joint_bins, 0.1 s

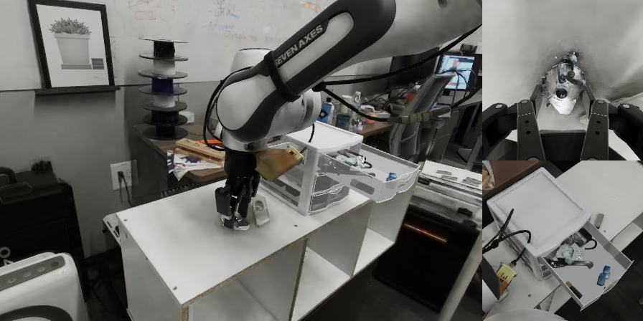R joints 23 47 -12 -87 15 133 -15, 686 173 18, -1 5 -100, 33 -94 -5, 51. Camera 272 515 393, 70 -59 -40, -61 -79 7

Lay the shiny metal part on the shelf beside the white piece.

128 128 128 128 128 128 128 31
